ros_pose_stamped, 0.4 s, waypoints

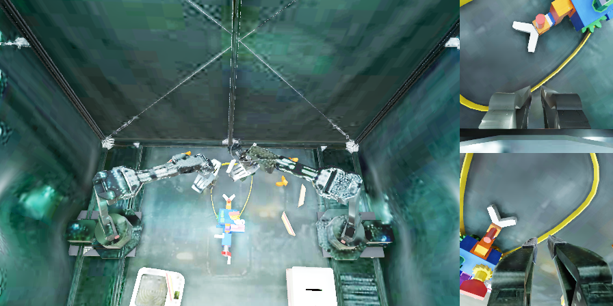R 211 -58 110, -6 10 -99, 56 -82 -11, 8. L 190 76 77, -6 -13 -99, -83 56 -2, 10. Camera -226 20 1231, 44 -2 -90, 1 -100 2
right_pose: {position: {x: 0.2114, y: -0.0578, z: 0.1101}, orientation: {x: -0.955, y: -0.292, z: 0.015, w: 0.055}}
right_gripper: {position: 0.0077}
left_pose: {position: {x: 0.1900, y: 0.0760, z: 0.0773}, orientation: {x: 0.468, y: -0.881, z: 0.043, w: 0.058}}
left_gripper: {position: 0.0101}

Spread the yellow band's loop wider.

right_pose: {position: {x: 0.2154, y: -0.0640, z: 0.0763}, orientation: {x: -0.980, y: -0.191, z: 0.056, w: 0.021}}
right_gripper: {position: 0.0074}
left_pose: {position: {x: 0.2206, y: 0.0687, z: 0.0573}, orientation: {x: 0.565, y: -0.821, z: 0.048, w: 0.066}}
left_gripper: {position: 0.0098}
